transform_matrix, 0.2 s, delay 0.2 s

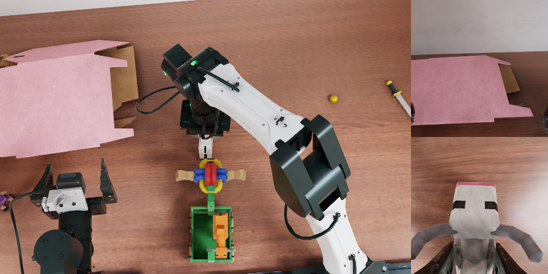R 333 10 90, -11 1 -99, -13 -99 1, 30. L 243 265 191, 99 6 -11, 5 -100 -7, 96. Camera 38 20 909, 33 -1 -94, -7 -100 -1
right matrix: 0.986 -0.129 -0.108 0.333 -0.129 -0.992 0.007 0.010 -0.108 0.007 -0.994 0.090; gripper: 0.030
left matrix: 0.115 0.049 0.992 0.243 -0.066 -0.996 0.057 0.265 0.991 -0.072 -0.111 0.191; gripper: 0.096

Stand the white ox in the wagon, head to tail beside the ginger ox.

right matrix: 0.990 -0.134 -0.032 0.334 -0.132 -0.989 0.068 0.022 -0.040 -0.063 -0.997 0.159; gripper: 0.000
left matrix: 0.113 0.049 0.992 0.243 -0.066 -0.996 0.057 0.265 0.991 -0.072 -0.110 0.191
